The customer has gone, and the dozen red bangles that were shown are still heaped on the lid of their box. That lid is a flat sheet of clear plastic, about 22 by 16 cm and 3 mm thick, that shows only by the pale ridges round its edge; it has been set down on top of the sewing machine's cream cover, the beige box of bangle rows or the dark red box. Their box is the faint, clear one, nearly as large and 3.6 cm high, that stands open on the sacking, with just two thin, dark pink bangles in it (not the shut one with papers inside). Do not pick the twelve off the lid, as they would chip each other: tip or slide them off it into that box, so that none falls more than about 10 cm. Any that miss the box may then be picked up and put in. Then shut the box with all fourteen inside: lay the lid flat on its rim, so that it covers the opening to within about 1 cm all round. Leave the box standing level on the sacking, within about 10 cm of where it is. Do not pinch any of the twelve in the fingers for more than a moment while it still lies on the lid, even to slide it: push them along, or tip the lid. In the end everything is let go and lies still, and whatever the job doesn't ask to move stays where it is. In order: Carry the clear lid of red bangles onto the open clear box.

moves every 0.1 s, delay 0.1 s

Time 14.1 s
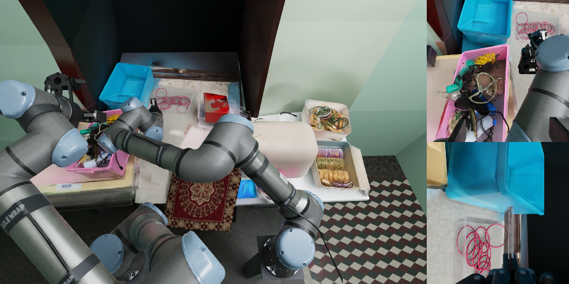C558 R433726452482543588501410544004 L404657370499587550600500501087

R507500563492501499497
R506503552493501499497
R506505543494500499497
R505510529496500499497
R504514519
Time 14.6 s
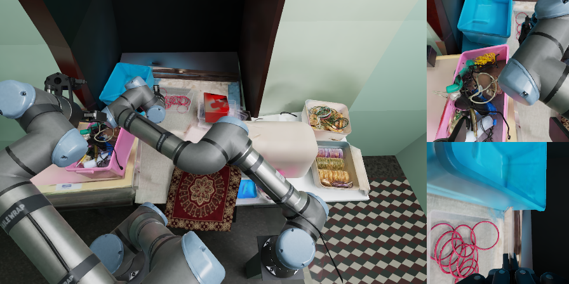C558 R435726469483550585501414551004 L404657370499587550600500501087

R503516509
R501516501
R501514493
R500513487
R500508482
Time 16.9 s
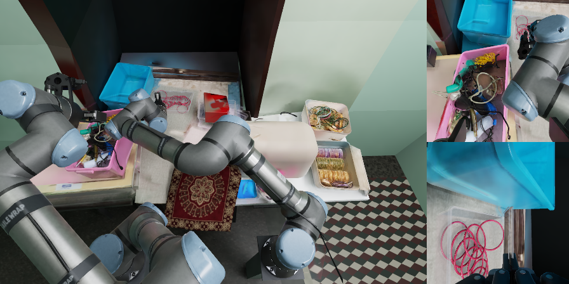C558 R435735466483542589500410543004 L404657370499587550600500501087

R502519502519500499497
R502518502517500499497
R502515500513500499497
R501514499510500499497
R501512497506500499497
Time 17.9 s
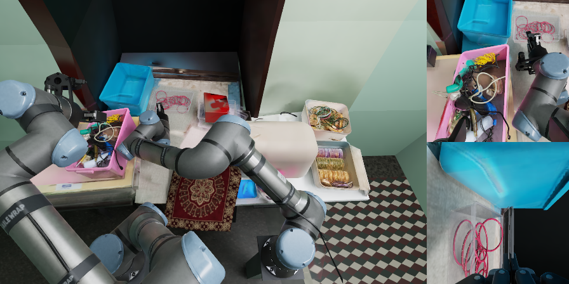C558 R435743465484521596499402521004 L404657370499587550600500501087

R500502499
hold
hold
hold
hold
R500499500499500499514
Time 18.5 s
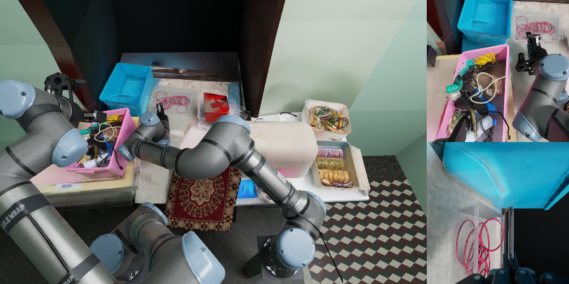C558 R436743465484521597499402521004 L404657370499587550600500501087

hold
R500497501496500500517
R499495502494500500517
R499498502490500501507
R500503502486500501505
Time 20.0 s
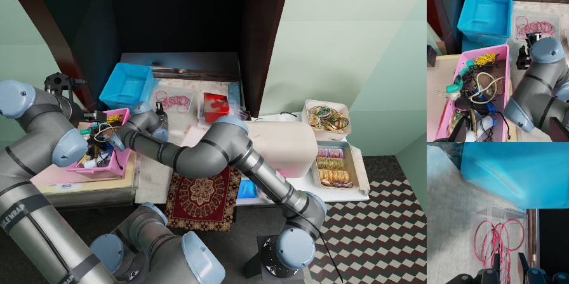C558 R435746461484542589500410543022 L404657370499587550600500501087

R499486475505500500509
R498479473507500500509
R498470467511500500520
R498463463514500500520
R498461463514500500519
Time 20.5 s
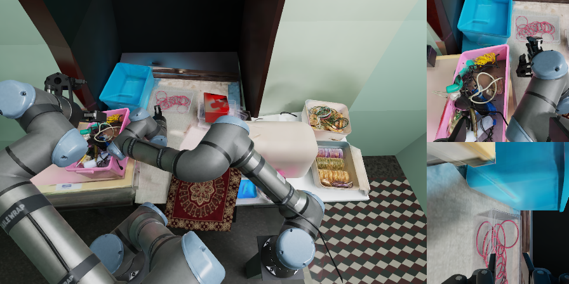C558 R434741453484537591499407537031 L404657370499587550600500501087

R499462464514500500518
R500469471511501500510
R500476477509501500510
R500484485506501500500
R500490491504500500500
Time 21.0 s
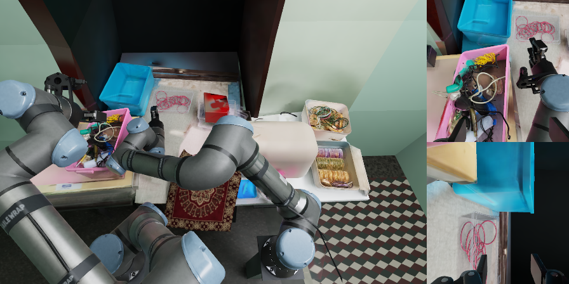C558 R434731443484525595499403525051 L404657370499587550600500501087

R500494496
R500497498
R500498499
hold
hold
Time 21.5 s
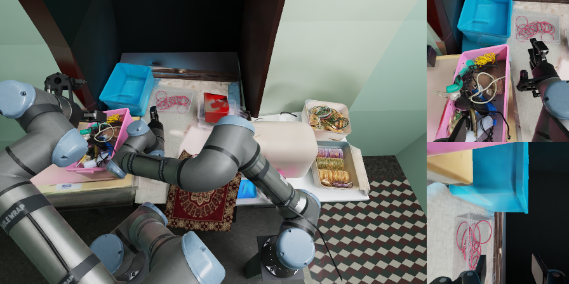C558 R434729442484522596499403523052 L404657370499587550600500501087

hold
hold
hold
hold
hold
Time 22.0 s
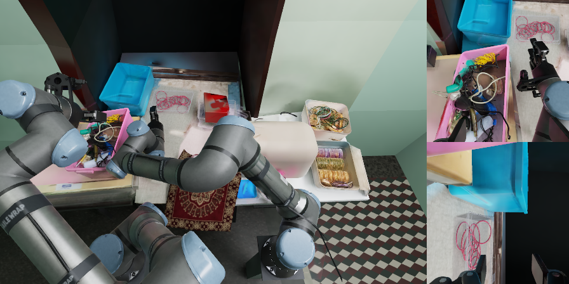C558 R434729442484522596499403522052 L404657370499587550600500501087

hold
hold
hold
hold
hold
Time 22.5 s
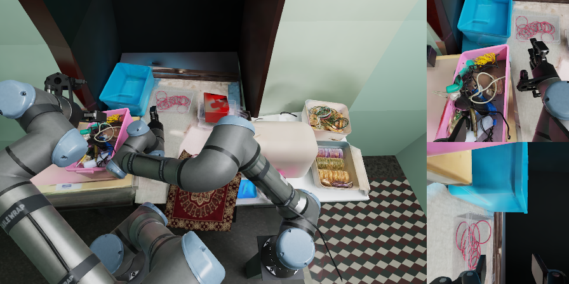C558 R434729442484522596499403522052 L404657370499587550600500501087

hold
hold
hold
hold
hold
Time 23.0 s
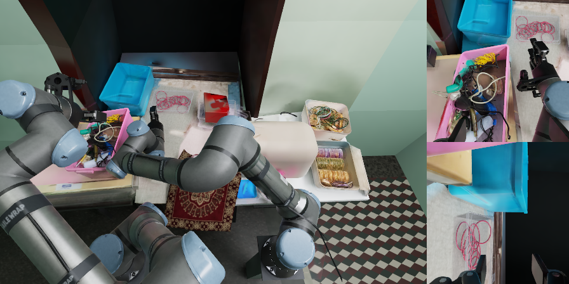C558 R434729442484522596499403522052 L404657370499587550600500501087

done
